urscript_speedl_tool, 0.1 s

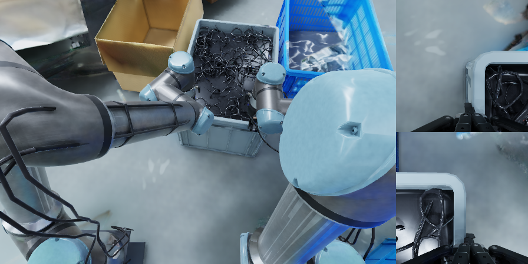R 191 773 417, -1 100 -1, -19 -1 -98, 0. L -67 774 468, -1 100 0, 19 0 98, 0. Camera 1126, -3 89 45, 100 3 0

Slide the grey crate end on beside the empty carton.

speedl(in_tool([0.001, -0.020, -0.001, 0.00, 0.00, 0.00]), a=5) # right
rq_move(255) # right
speedl(in_tool([-0.001, 0.022, -0.002, 0.00, 0.00, 0.00]), a=5) # left
rq_move(255) # left
